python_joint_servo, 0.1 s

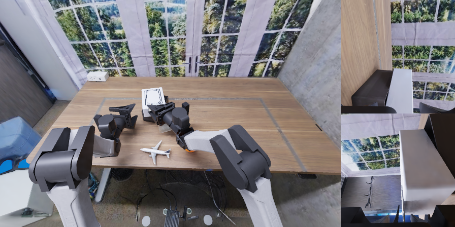R joints 33 135 85 49 -4 90, 516 150 145, 80 60 -1, -2 0 -100, 38. L joints 7 120 54 59 12 -89, 540 232 110, 99 -10 -11, 11 0 99, 74. Camera 17 32 637, 69 2 -72, 2 -100 -1
right.servo_j([0.576, 2.349, 1.484, 0.848, -0.069, 1.574])
right.gripper.move(0.038)
left.servo_j([0.117, 2.088, 0.936, 1.034, 0.210, -1.553])
left.gripper.move(0.074)

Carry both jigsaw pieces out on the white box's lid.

right.servo_j([0.571, 2.354, 1.486, 0.846, -0.063, 1.574])
left.servo_j([0.119, 2.088, 0.947, 1.024, 0.219, -1.548])
